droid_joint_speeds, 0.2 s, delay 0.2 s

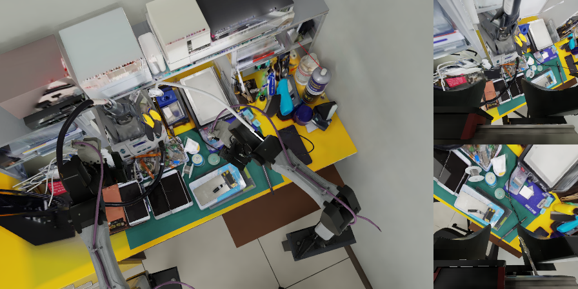R joints 31 97 85 -49 -8 -13, 331 -95 159, 35 37 -86, 72 -69 -1, 64. L joints 6 81 84 -44 22 6, 377 293 273, 74 -29 -61, -24 -96 17, 87. Camera 22 52 1463, 26 -7 -96, -27 -96 -1

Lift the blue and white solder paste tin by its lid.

[0.18, 0.40, 0.19, 0.19, -0.12, -0.20, 0.35, -0.02, -0.09, -0.27, 0.43, 0.18, -0.05, 0.00]
